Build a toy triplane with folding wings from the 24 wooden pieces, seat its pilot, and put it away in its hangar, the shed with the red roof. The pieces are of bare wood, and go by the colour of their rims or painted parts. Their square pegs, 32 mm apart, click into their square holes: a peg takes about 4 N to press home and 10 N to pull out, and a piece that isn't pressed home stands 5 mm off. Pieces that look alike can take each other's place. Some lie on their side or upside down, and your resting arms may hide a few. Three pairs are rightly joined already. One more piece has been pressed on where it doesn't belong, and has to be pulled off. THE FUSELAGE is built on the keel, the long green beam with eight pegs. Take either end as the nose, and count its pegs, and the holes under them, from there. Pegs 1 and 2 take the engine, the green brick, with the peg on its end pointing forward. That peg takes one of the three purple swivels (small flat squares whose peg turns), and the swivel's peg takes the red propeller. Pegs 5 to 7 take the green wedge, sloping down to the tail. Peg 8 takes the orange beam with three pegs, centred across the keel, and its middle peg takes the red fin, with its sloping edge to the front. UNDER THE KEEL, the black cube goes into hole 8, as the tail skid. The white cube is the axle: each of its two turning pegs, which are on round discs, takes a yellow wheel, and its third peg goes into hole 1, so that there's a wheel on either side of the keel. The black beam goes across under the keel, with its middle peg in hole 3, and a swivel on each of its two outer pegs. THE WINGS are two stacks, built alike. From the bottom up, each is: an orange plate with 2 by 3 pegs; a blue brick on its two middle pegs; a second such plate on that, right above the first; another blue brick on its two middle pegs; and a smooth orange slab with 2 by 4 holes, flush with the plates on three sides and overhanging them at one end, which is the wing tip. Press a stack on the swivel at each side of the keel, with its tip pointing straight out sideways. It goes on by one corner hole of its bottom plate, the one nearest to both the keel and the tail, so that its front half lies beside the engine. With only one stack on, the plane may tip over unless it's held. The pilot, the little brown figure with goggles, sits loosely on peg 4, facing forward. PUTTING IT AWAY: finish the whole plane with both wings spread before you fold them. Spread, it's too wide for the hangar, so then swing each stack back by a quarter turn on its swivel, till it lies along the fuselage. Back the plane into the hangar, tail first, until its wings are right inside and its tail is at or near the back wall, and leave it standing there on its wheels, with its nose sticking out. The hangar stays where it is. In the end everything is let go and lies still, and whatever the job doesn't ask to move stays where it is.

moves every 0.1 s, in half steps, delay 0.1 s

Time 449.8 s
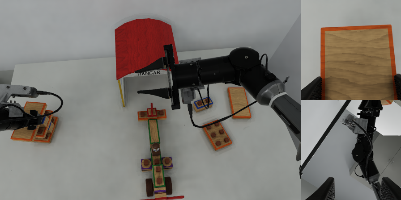C559 R491614327402520500511557418044 L406667330508588547599497489063

L499492506
L500494504
L500494504
L498496502
L498496500
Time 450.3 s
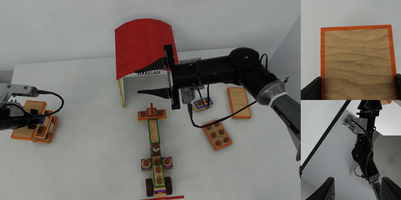C559 R491614327402520500511557418044 L406667330507588547599498489063

L498496500
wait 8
L500502500
L500504500
L500506500
L500508502
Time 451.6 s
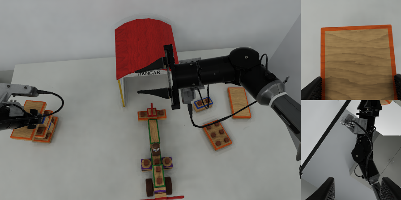C559 R491614327402520500511557418044 L406666331506588548599499489063

L500510500
L502512500
L502514500
L502516500
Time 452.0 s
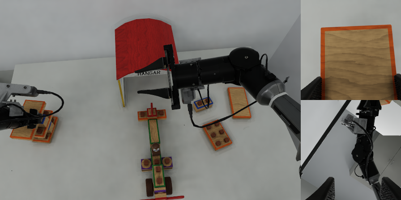C559 R491614327402520500511557418044 L405666331505587548599500489063

L502516500
L504514500
L504514498
L504514498
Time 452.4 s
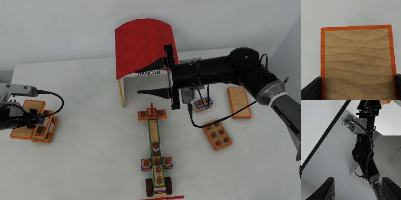C559 R491614327402520500511557418044 L405666331505587549599500489063

L504514498
L502512498
L502508500
L500506500
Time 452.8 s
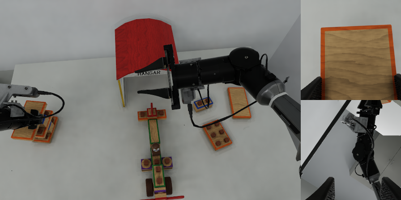C559 R491614327402520500511557418044 L405668331506587548599499489063

L500502500
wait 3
L500500500
L500502498502502500490
L502508496500502500490
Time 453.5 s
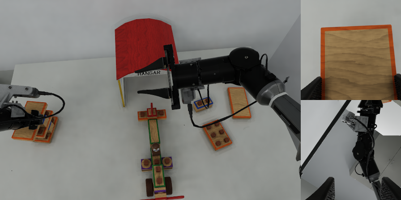C559 R491614327402520500511557418044 L405668331506588548599499489063

L503512494
L503516492496500498490
L505520488494500495490
L505524486492502495490
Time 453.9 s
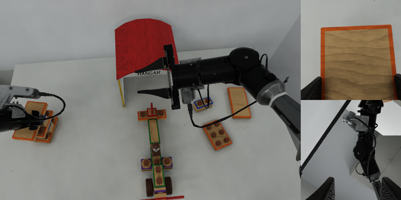C559 R491614327402520500511557418044 L406669331506587549599500488063

L508528485490502495490
L508534483490502495490
L508538481488502495490
L510542477486502495490
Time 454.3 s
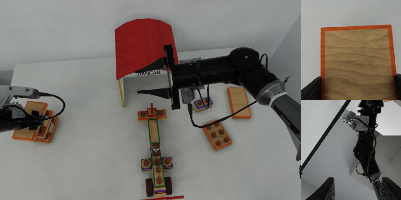C559 R491614327402520500511557418044 L406669331506587549599499488063

L513546475485504494490
L513546475485504494490
L513550471483504494490
L515554469481504492490
L515554469481504492490
L516556465479504492490
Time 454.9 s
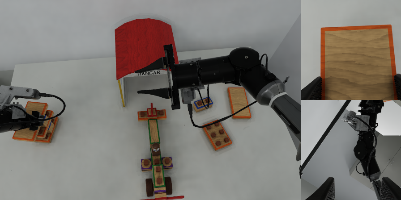C559 R491614327402520500511557418044 L405669331506587549599499488063

L518558462479506492490
L518554464479506492490
L520560460477506492490
L500500500500500500490
hold
L502508496
L502508496
R517524506503506490540 L502508496496500500514
